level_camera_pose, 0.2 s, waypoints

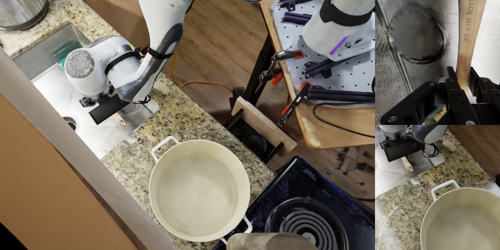R -305 837 443, -15 96 23, -80 2 -60, 17. Camera 911, 0 93 38, 100 0 0
R424709361485596523420502440017

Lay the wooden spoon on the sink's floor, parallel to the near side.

R421716358482596523421500439000
